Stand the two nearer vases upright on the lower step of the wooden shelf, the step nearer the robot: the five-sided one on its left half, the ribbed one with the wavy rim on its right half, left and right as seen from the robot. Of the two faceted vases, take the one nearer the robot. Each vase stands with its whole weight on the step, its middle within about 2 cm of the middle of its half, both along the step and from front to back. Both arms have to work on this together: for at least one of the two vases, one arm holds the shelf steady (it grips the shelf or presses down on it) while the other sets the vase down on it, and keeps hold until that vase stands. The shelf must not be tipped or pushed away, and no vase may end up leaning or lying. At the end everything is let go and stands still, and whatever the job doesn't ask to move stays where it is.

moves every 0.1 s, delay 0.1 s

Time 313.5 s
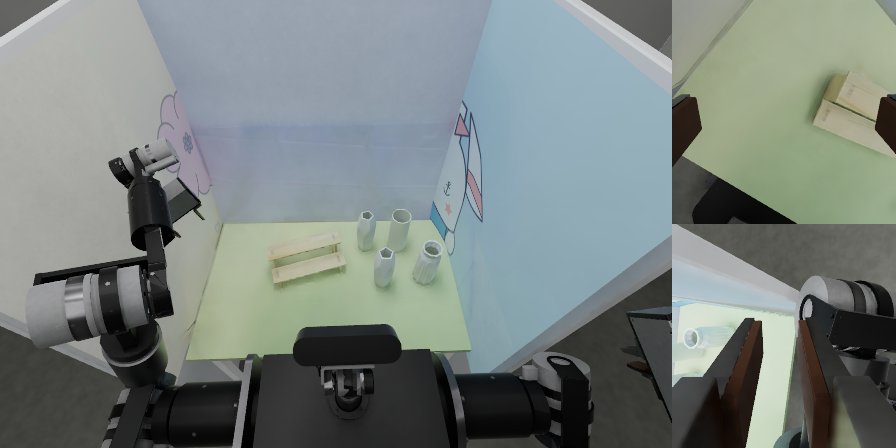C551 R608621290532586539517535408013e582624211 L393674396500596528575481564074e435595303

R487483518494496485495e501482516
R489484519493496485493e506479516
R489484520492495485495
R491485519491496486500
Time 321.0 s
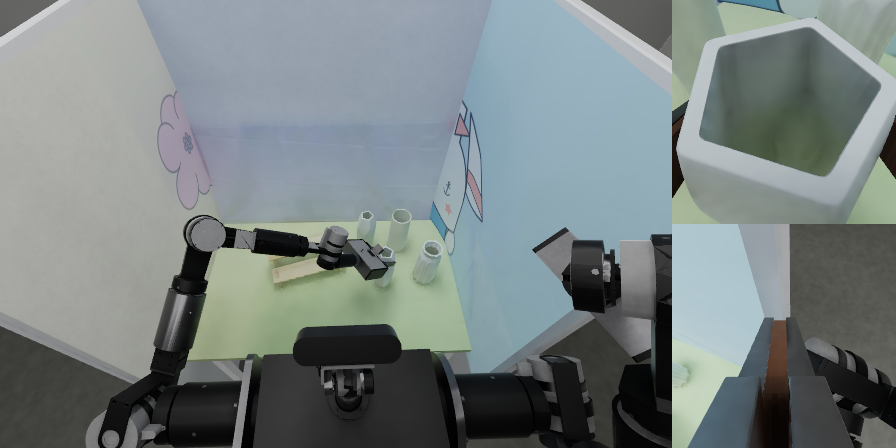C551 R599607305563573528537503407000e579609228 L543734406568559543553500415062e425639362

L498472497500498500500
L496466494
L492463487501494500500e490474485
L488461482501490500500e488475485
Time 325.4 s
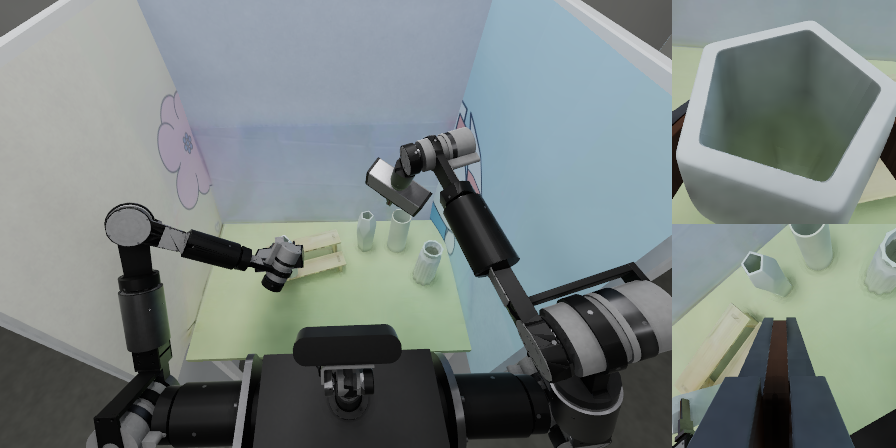C551 R531658401498589546579530446000e567597289 L452718410491558581599501510061e397617351

R439568545497502522500e490516557
R445568540497506521500e490520554
R452567536496508520500e490524552
R461566532495510519500e491527549
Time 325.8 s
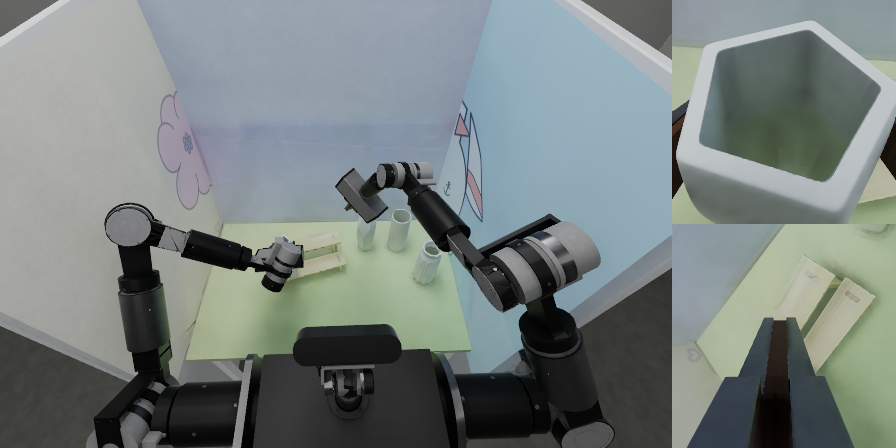C551 R504687421470585544561553441000e563604313 L452718410491558581599501510061e397617351

R471565528495513516500e491529545
R479565523495514514500e491530540
R485563518495514512500e489531533
R493561515495515509500e486532526
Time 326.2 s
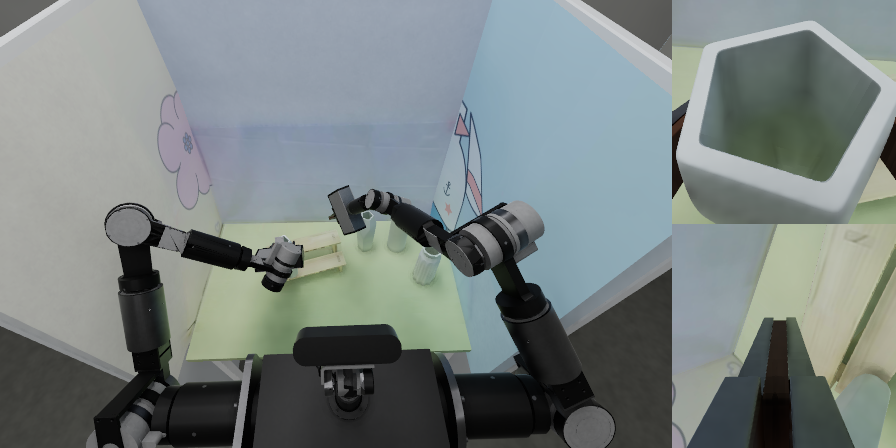C551 R492714433459578546533560428000e560616333 L452718410491558581599501510061e397617351

R498556510495514507500e484530519
R501550505496513506500e482528511
R504544503496512504500e480525505
R504536500496509502500e478521499
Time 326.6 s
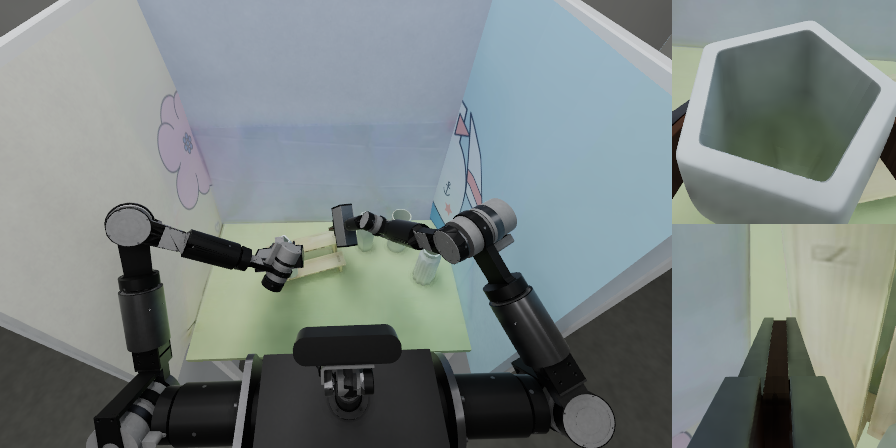C551 R491737438461577550510558419000e560627346 L452718410491558581599501510061e397617351

R504525500498506501500e478516494
R503516498498504500500e477510489
R500507498497503499500e477506485
R499501499e477504483
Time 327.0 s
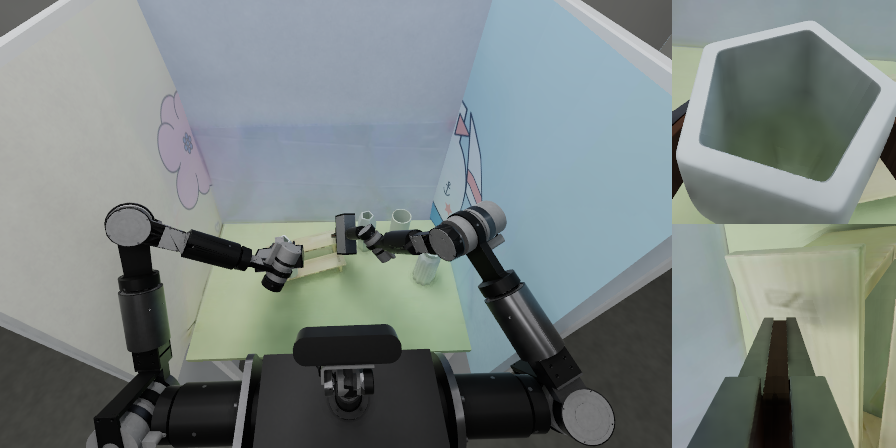C551 R493746438463577553502557418000e560631350 L452718410491558581599501510061e397617351

Re477503482
Re477503481
Re477503481
Re477503481
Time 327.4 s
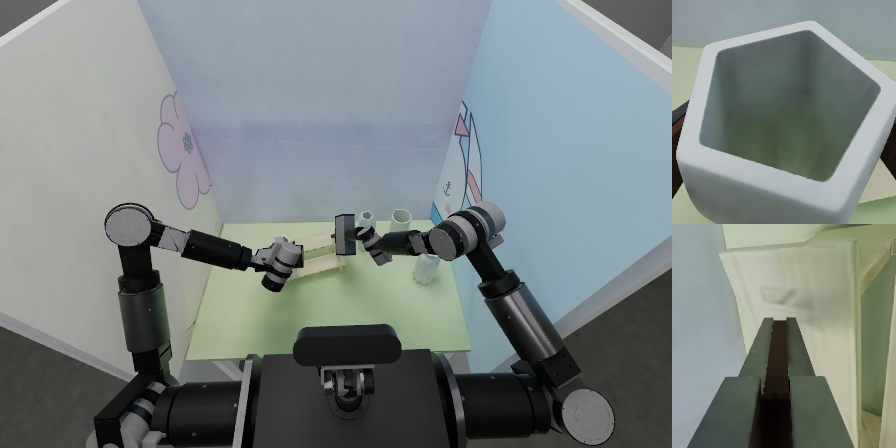C551 R492746438463577553502557418000e560632350 L452718410491558581599501510061e397617351

Re477503481
R499500500500500500500e500500500
R498499500e500500500
R496498501e500500500
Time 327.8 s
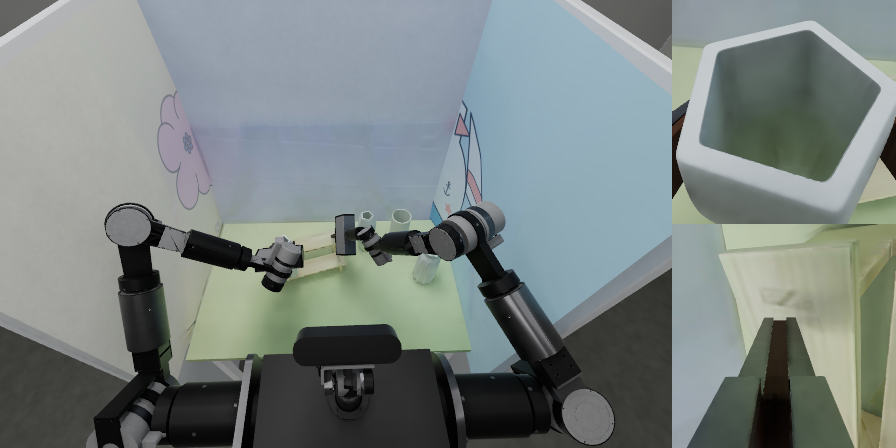C551 R492747438463577553502557418000e560632350 L452718410491558581599501510061e397617351

R495497501500499501500e500500500
R494497500e500500500
R495497501e501500501
R495498500e501501501
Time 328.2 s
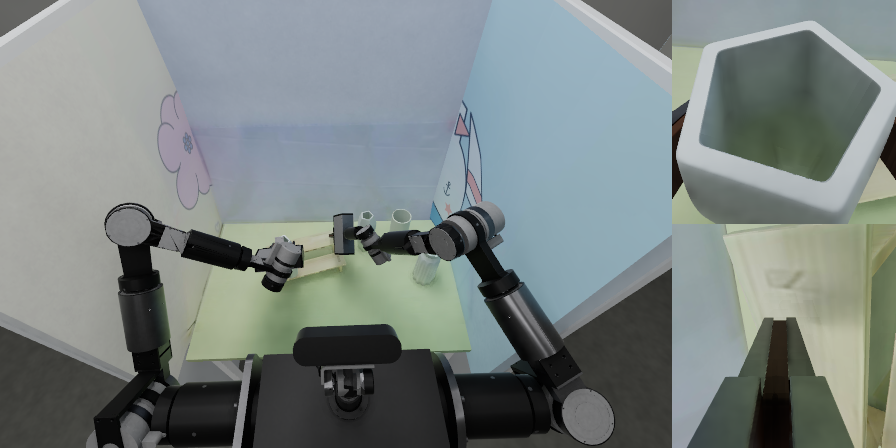C551 R490745438462576553502558418000e560632351 L452718410491558581599501510061e397617351

R496500499e501501501
R499501499e501501501
R501502499498500498500e501501500
R503503499e500501500
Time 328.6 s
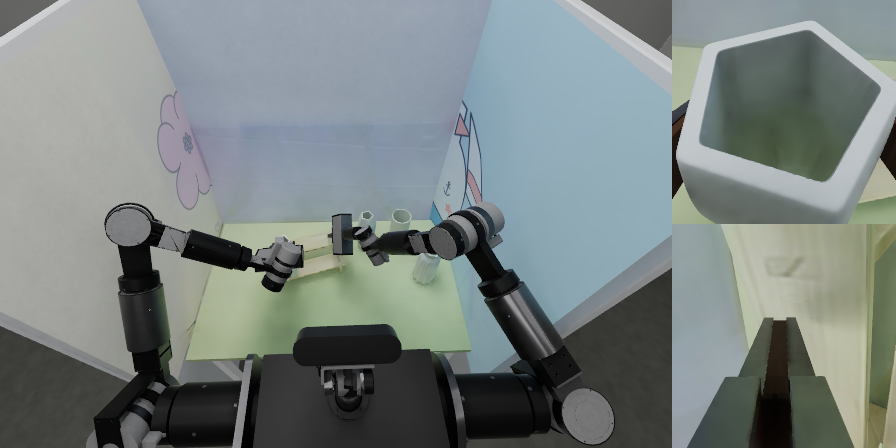C551 R489745438462576553502558419000e560632351 L452718410491558581599501510061e397617351

R503504499498501499500e488500490
R504503500499501498500e490499491
R505503500500501498500e498499497
R504502500e501499498
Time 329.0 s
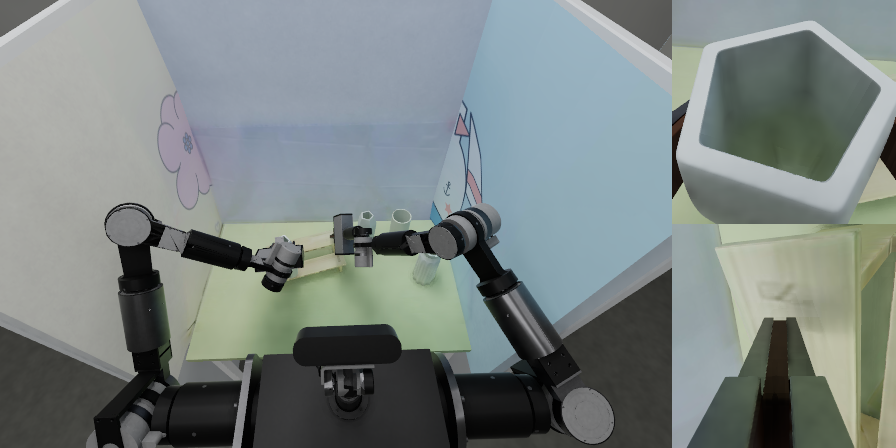C551 R491747438465578552503556417000e560633352 L452718410491558581599501510061e397617351

R503502501500501499500e501499498
Re501499499
hold
hold
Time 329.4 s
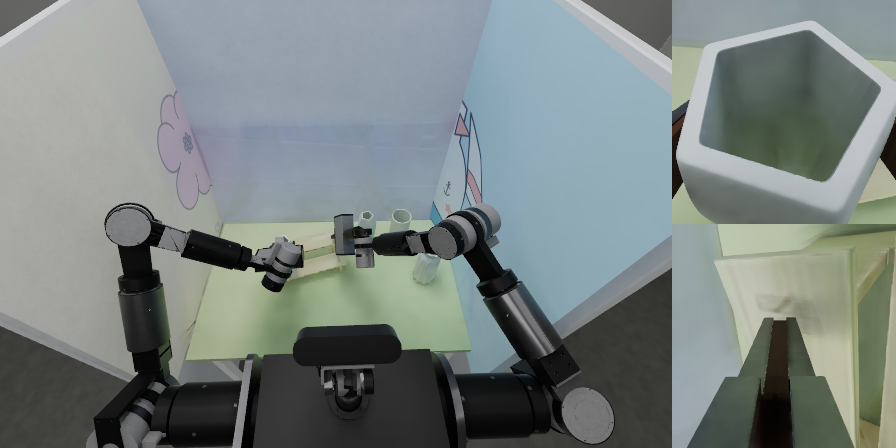C551 R493748438466578552503556417000e560633352 L452718410491558581599501510061e397617351

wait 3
R500501500
R500502500
R500502500
R500502500
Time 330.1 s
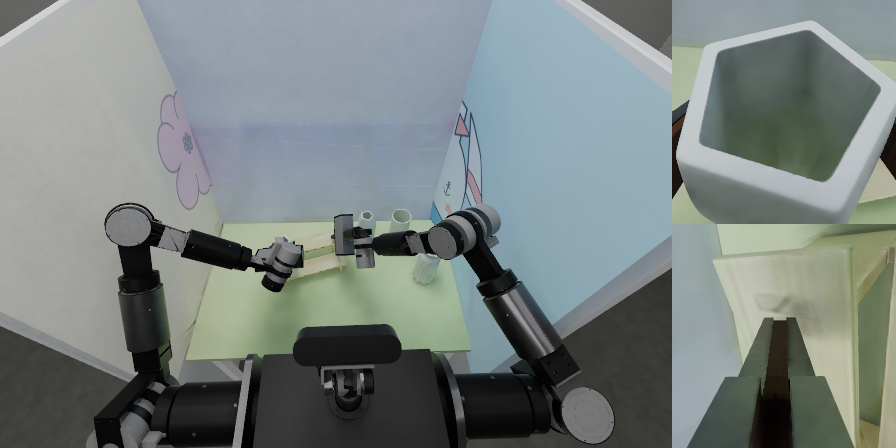C551 R492748438466578552503556417000e560633352 L452718410491558581599501510061e397617351

R500503500
R500503500
R501503499
hold
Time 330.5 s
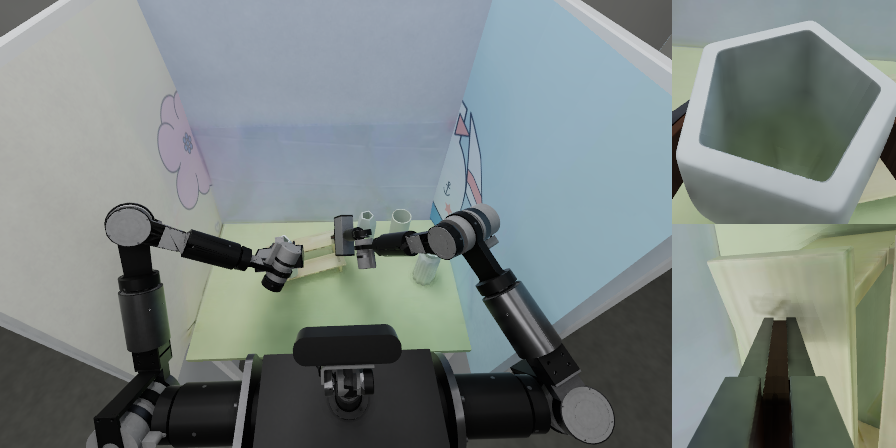C551 R492749438466578552503556417000e560634352 L452718410491558581599501510061e397617351

R500501500
R500502500
R500503500
R500503500
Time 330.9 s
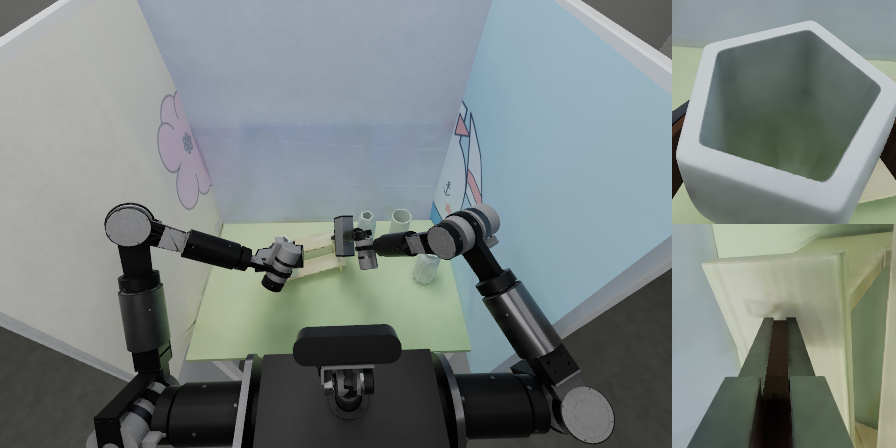C551 R492749438466578552503556418000e560634353 L452718410491558581599501510061e397617351

R500500500
R500500500
hold
R500500500
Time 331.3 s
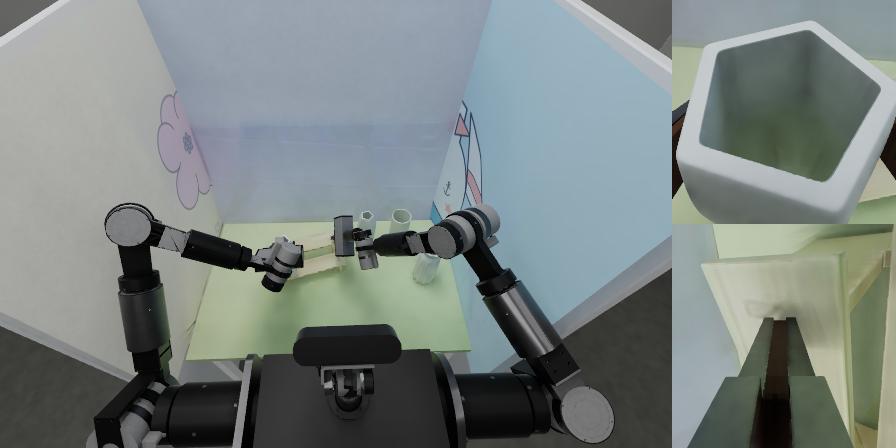C551 R492750438466578552503557418000e561634353 L452718410491558581599501510061e397617351

R501499499
hold
hold
R500501500
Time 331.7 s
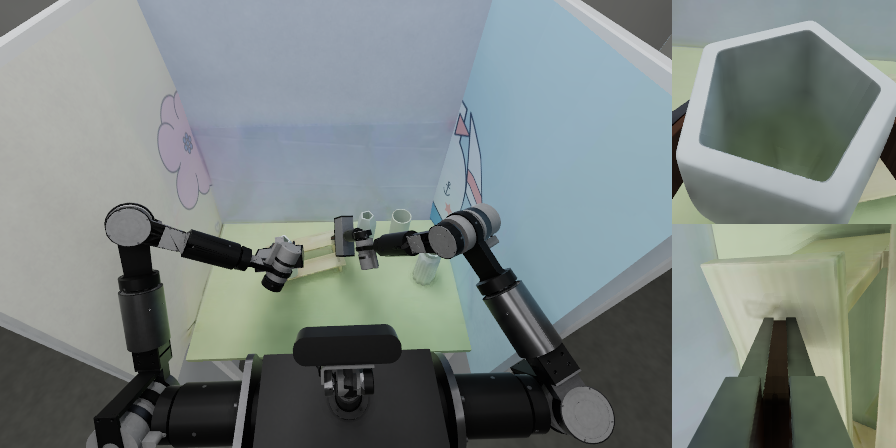C551 R492749438466578552503556417000e561634353 L452718410491558581599501510061e397617351

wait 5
R500501500
hold
hold
hold
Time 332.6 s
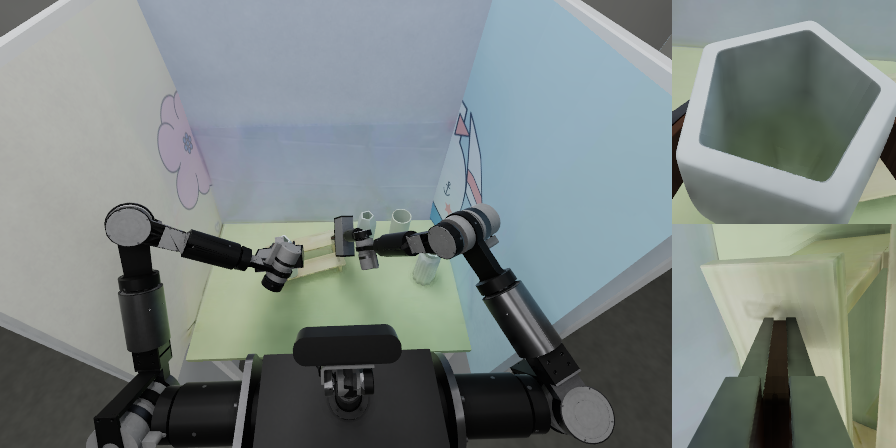C551 R492750438466578552503556418000e560634353 L452718410491558581599501510061e397617351

hold
L500501501
L500502501
L499502501
L499502501
L500502501
L500502501e497507506
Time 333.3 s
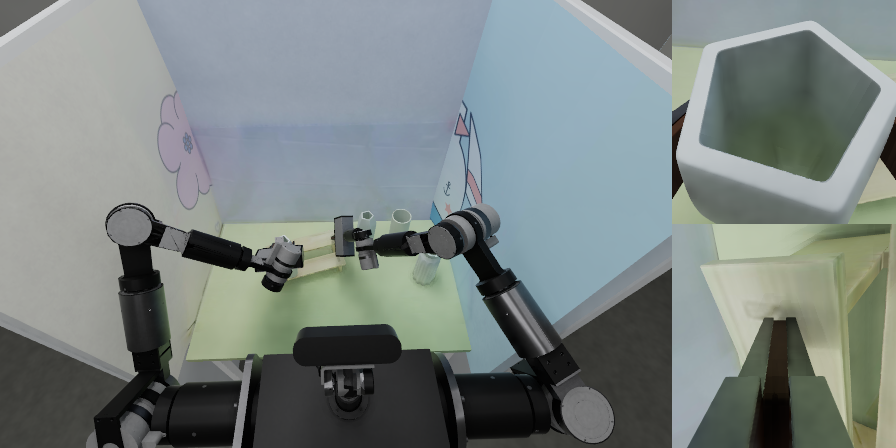C551 R492750438466578552503556418000e560634353 L452718410491558581599501510061e397618352

L499503501e496508507
L500503501
L500502502
L499502502
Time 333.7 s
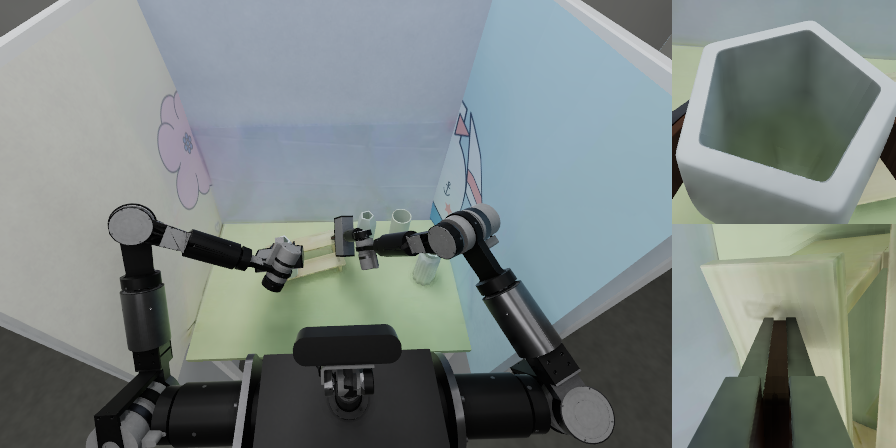C551 R492750438466578552503556418000e560634353 L452719411491558581599501510061e396620353

L499502501
L499502501
L500503501e497507506
L500503501e496508507
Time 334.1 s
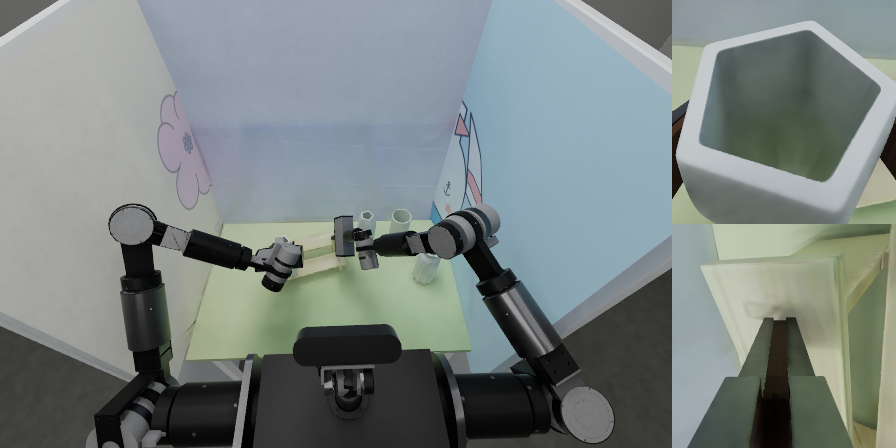C551 R492750438466578552503556418000e560634353 L452720411491558581599501510061e396620354

L500503501
L499502501
L499502502
L499502501
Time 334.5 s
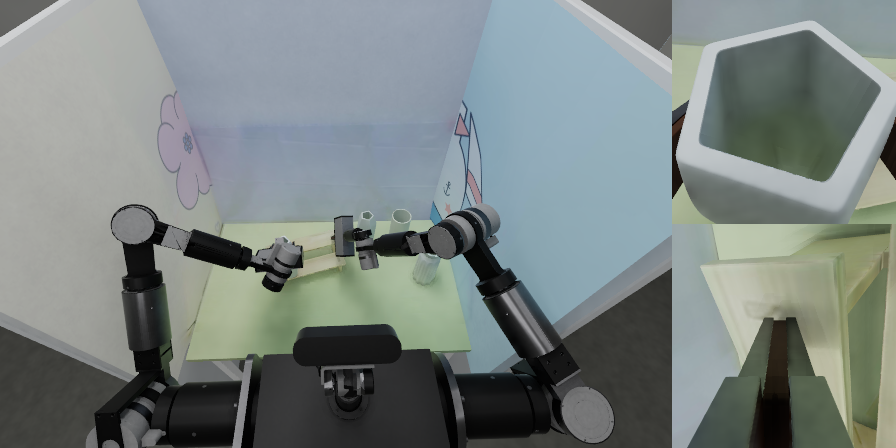C551 R492750438466578552503556418000e560634353 L451721411491558581599501510061e395623356

L500502500
L500502500e497507506
L500503501e497508507
L500503500
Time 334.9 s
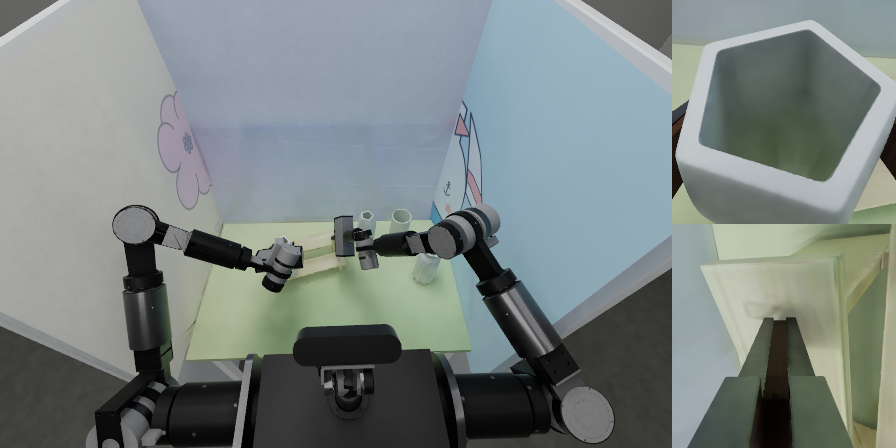C551 R492750438466578552503556418000e560634353 L451722412491558581599501510061e394624357

L500502500
L500503500
L500503500
L500500500
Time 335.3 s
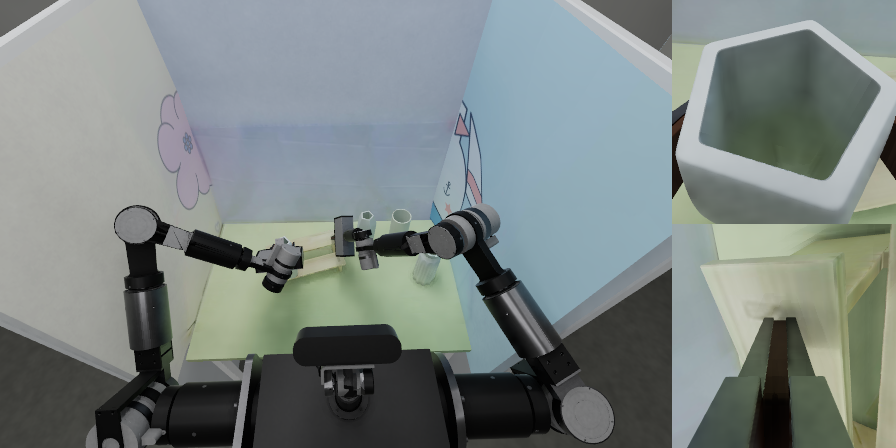C551 R492750438466578552503556418000e560634353 L451723412491558581599501510061e394625358

hold
L500500500
L500499501
L500498501
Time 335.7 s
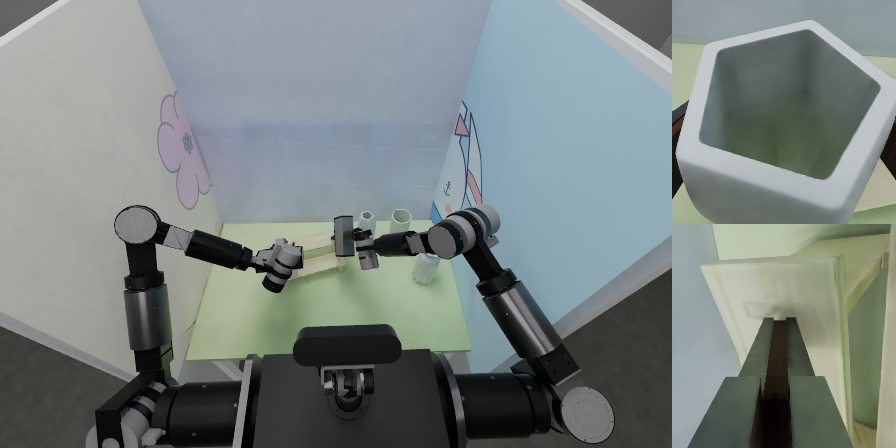C551 R492750438466578552503556418000e560634353 L451723412491558581599501510061e394625358

hold
hold
hold
hold
L500500500500500500514
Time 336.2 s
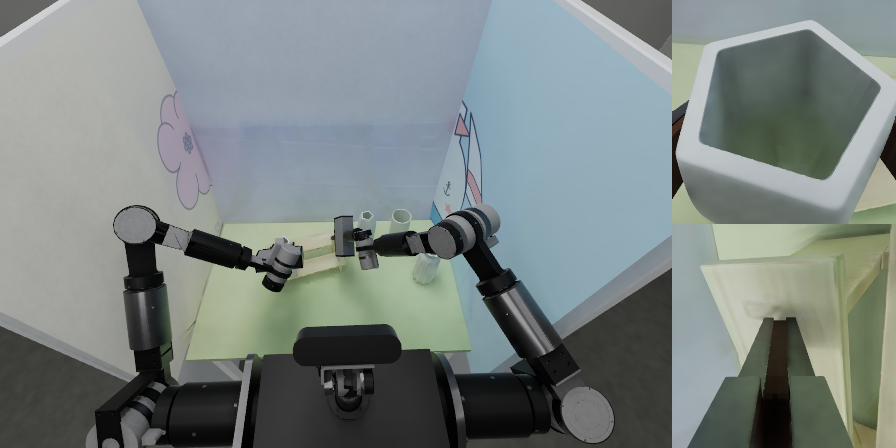C551 R492750438466578552503556418000e560634353 L451722412491558581599501510061e394625358

L500500500500500500513
L500500500500500500505
hold
hold
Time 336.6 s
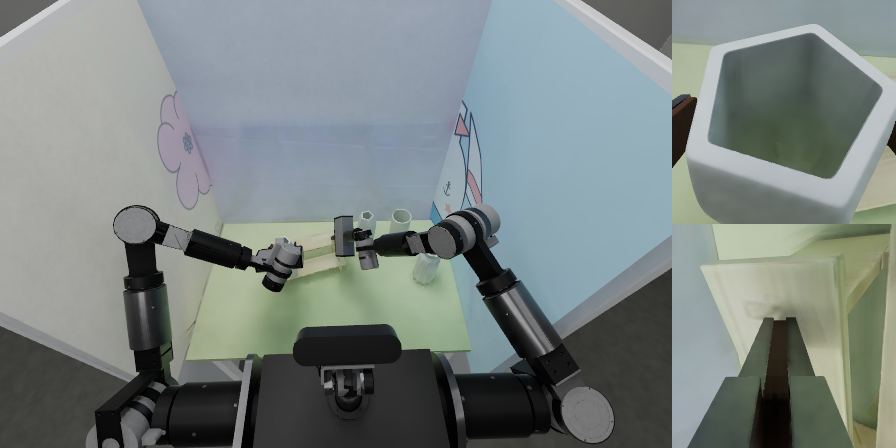C551 R492750438466578552503556418000e560634353 L451722412491558581599501510074e394624357

hold
L500497497
L501494493
L502486485
L503479478
L508472476501502500500
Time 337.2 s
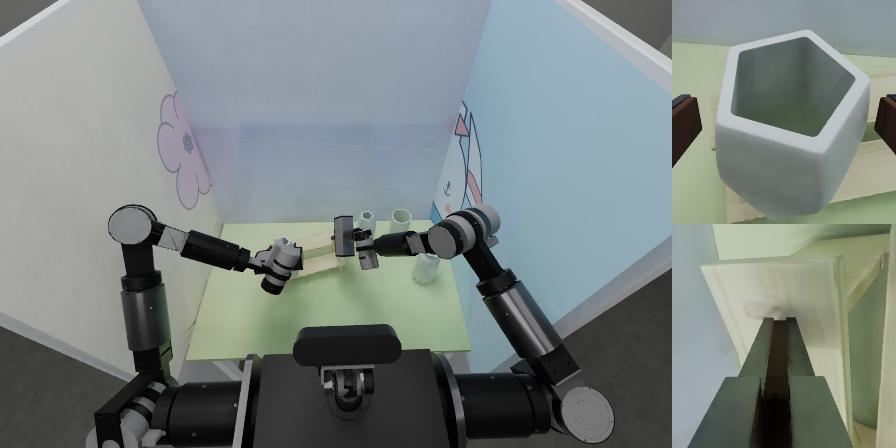C551 R492750438466578552503556418000e560634353 L452719408491559581599501510074e394622355

L512468474500504500500e495485486
L514475483500504500500e494492492
L515483491500504500500
L508491496
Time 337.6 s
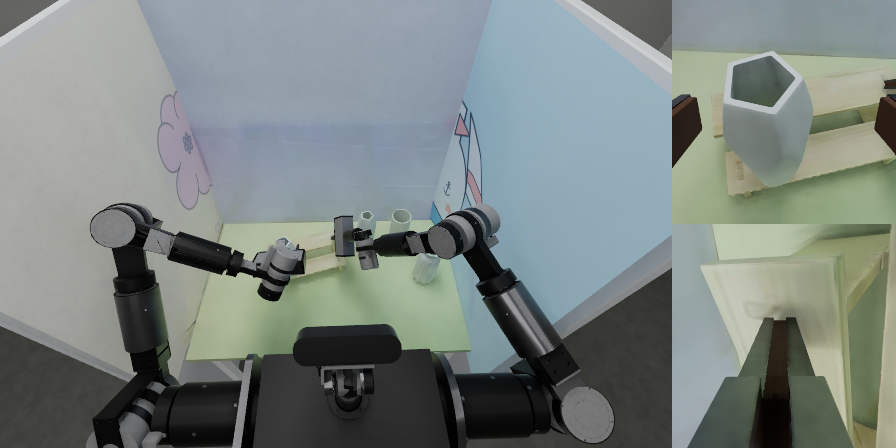C551 R492750438466578552503556418000e560634353 L456707399495558581600501506074e392616350

L501498499
hold
hold
R500495502501499500500e499498497
R499479507504498501500e500490492
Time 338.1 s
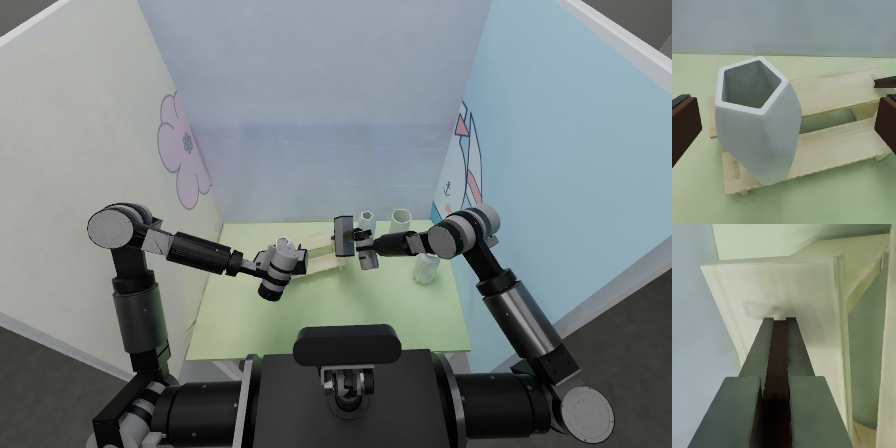C551 R492749438466578552503557418000e561633352 L458705398496558581600501504074e392615349

R499458511507497502500e503479485
R500439512509495502500e505470477
R502422510511494502500e506463468
R504414503511493502500e506459459
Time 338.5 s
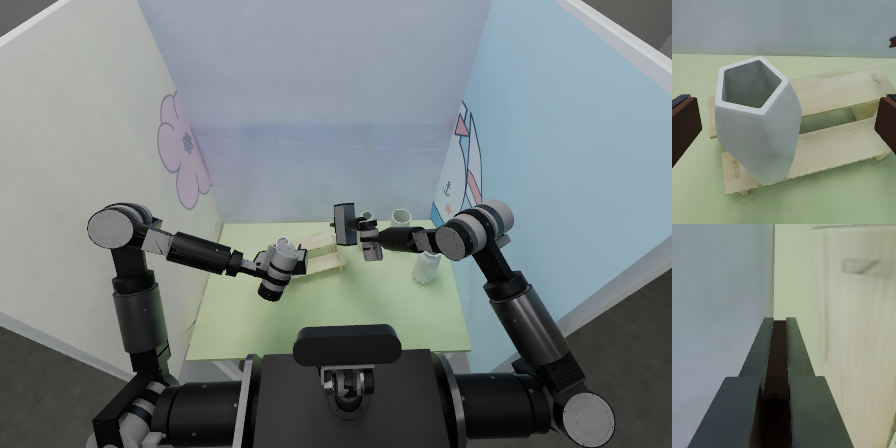C551 R492728442460571558507566425000e562624345 L458705398496558581600501504074e392615349

R508410493510493501500e505458448
R513397480510491498500e503452430
R521389466509491496500e501450411
R530390453507493494500e495455395
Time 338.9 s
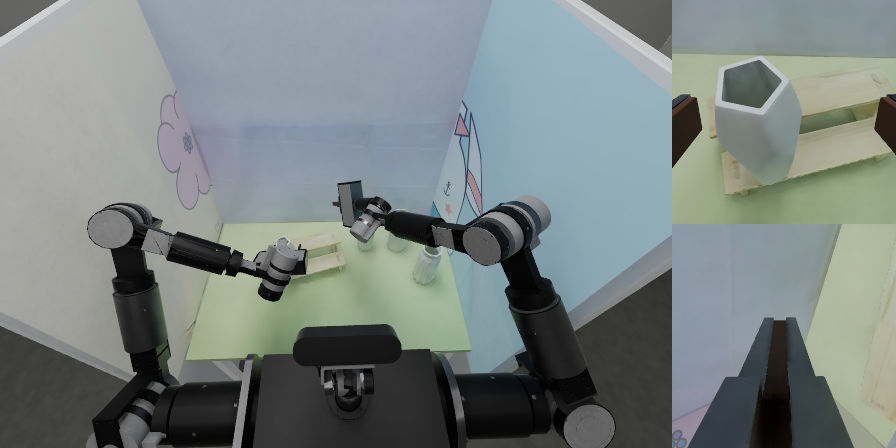C551 R497696439456564563515574434000e570608331 L458705398496558581600501504074e392615349

R539416456504499494500e479476395
R548439454502503492500e465492394
R553448452501507492500e454504390
R556456452500509493500e446515393
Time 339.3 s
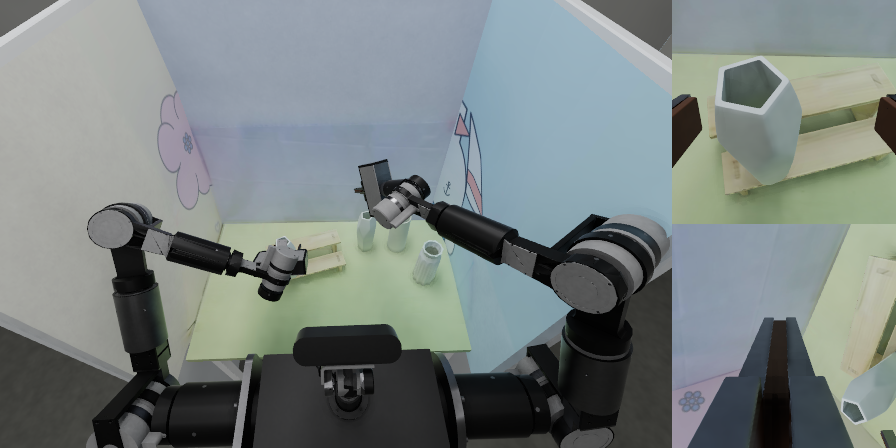C551 R517663418464567565523574437000e586590301 L458705398496558581600501504074e392615349

R556464454500510493500e441524399
R552470457500511494500e434531406
R543478464500510496500e430536420
R532485473500508498500e428538435
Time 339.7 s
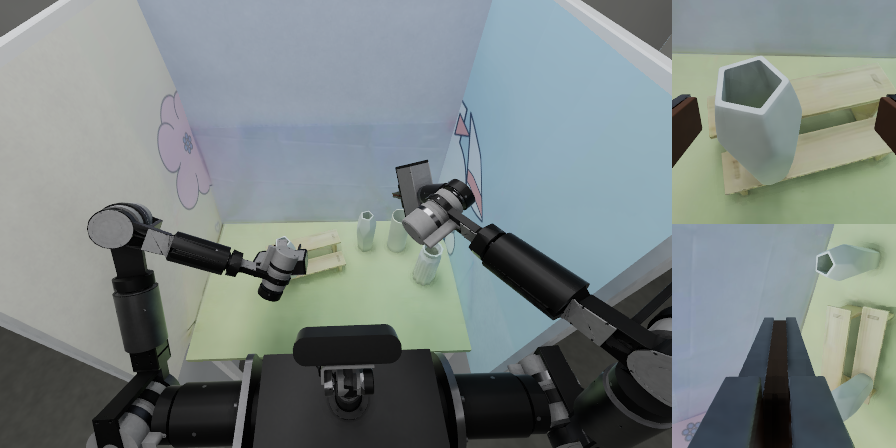C551 R541649399481570569520571433000e593587275 L458705398496558581600501504074e392615349

R519491485500505499500e425537450
R506496495e423536464
Re422535469
Re422535471
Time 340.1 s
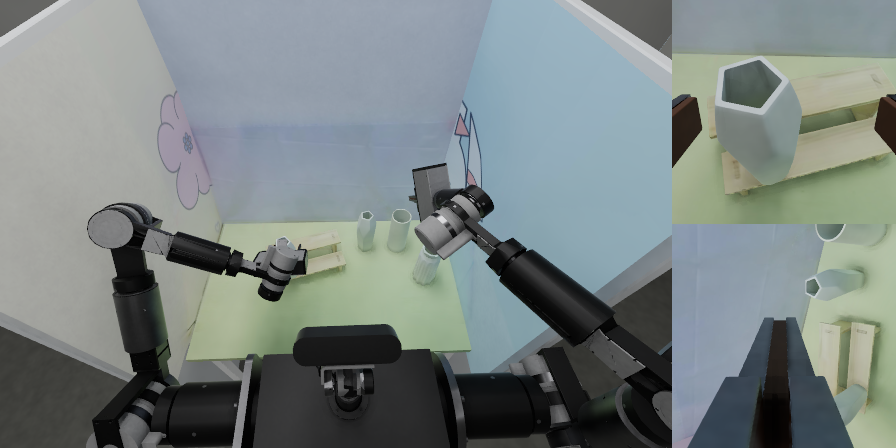C551 R548646394487571570517571431000e594588266 L458705398496558581600501504074e392615349

Re422535471
Re422535471
L508502502500502499500e501503503
L531509507499509498500e505513512
L559517512497517497500e511526524
L581523513497523495500e515539532
